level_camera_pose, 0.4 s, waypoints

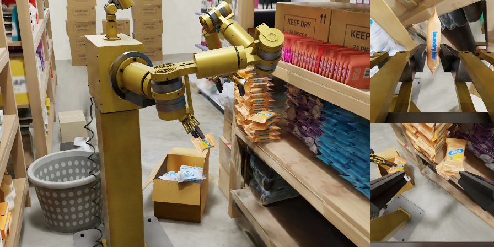R 197 455 1614, 33 82 46, 82 0 -58, 90. L 79 787 1935, 56 71 -43, 47 -70 -53, 24. Camera 687, 0 34 94, 100 0 0
R549614653533582546582500442090 L520697734556571457547430447024

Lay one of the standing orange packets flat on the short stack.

R550614653533583546581500442091 L521696733557570457548429448000
